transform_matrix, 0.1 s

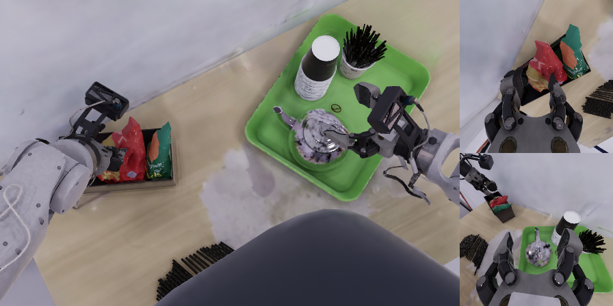R 339 -316 241, 86 43 -28, 44 -90 -3, 94. L 519 65 145, 31 -33 -89, -85 -51 -10, 48. Camera 183 -3 1096, 21 -12 -97, -50 -86 0
right matrix: 0.265 0.439 0.859 0.339 0.095 -0.898 0.429 -0.316 0.960 -0.032 -0.280 0.241; gripper: 0.094
left matrix: 0.421 -0.853 0.307 0.519 -0.793 -0.511 -0.331 0.065 0.440 -0.104 -0.892 0.145; gripper: 0.048

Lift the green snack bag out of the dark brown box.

right matrix: 0.265 0.521 0.811 0.343 0.141 -0.853 0.502 -0.286 0.954 -0.019 -0.300 0.237
left matrix: 0.495 -0.806 0.323 0.510 -0.735 -0.587 -0.340 0.053 0.464 -0.069 -0.883 0.144
